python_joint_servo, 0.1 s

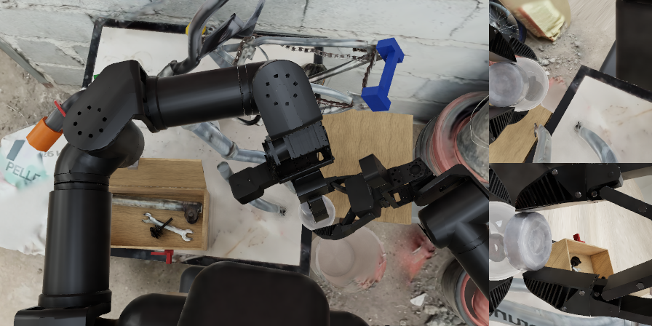R joints -4 -62 16 -129 -37 33 75, 244 -118 187, -35 82 -46, 92 21 -33, 76. L joints -95 7 -87 -84 -27 -75 -42, 264 -118 240, -27 -31 -91, 86 36 -37, 52. Camera 155 13 1051, 22 2 -98, 9 -100 0
right.servo_j([-0.068, -1.085, 0.286, -2.245, -0.639, 0.579, 1.315])
right.gripper.move(0.076)
left.servo_j([-1.661, 0.124, -1.527, -1.469, -0.472, -1.314, -0.735])
left.gripper.move(0.052)

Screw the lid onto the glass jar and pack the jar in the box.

right.servo_j([-0.068, -1.086, 0.286, -2.243, -0.636, 0.577, 1.317])
right.gripper.move(0.094)
left.servo_j([-1.660, 0.127, -1.526, -1.472, -0.470, -1.311, -0.737])
left.gripper.move(0.010)
